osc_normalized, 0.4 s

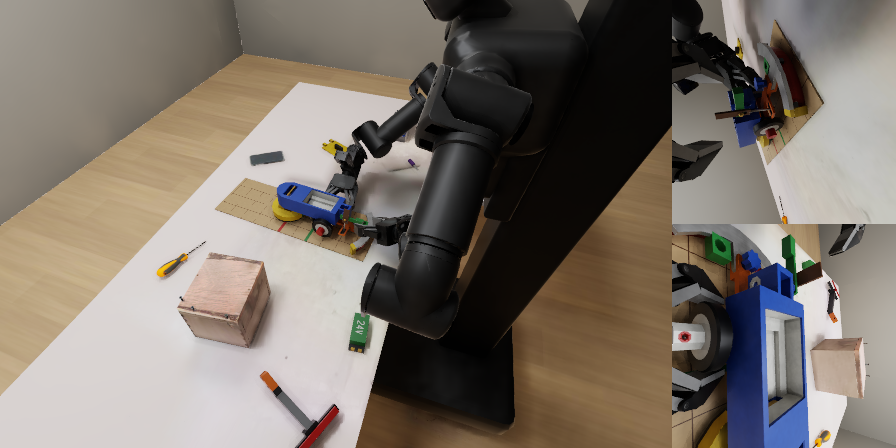R 314 -46 37, 7 87 -48, 99 -10 -5, 72. L 180 81 137, 78 -43 -45, 57 79 23, 65. Camera 57 743 851, 21 -65 -73, -95 -31 0

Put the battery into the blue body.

[0.000, 0.000, 0.000, 0.000, 0.000, 0.000, 0.41, -0.046, 0.180, -0.076, 0.258, 0.053, -0.355, -0.23]
